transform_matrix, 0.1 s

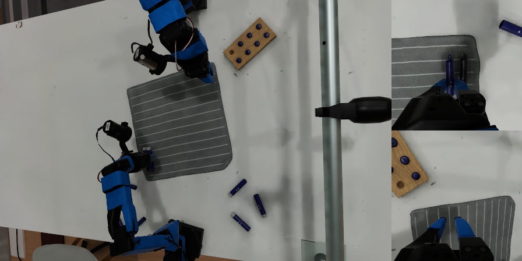R -89 -98 90, -16 36 -92, -18 91 38, 14. L 110 104 30, 0 -1 -100, 98 19 0, 12. Camera -263 -25 665, 34 7 -94, -94 -1 -34
right matrix: -0.971 -0.180 -0.156 -0.089 -0.225 0.906 0.359 -0.098 0.076 0.384 -0.920 0.090; gripper: 0.014
left matrix: -0.191 0.982 0.004 0.110 0.982 0.191 -0.006 0.104 -0.007 0.003 -1.000 0.030; gripper: 0.012

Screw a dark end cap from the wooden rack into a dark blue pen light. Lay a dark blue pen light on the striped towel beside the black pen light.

right matrix: -0.958 -0.241 -0.153 -0.094 -0.280 0.898 0.339 -0.103 0.056 0.368 -0.928 0.086
left matrix: -0.195 0.981 0.012 0.107 0.980 0.196 -0.022 0.107 -0.024 0.007 -1.000 0.021; gripper: 0.000
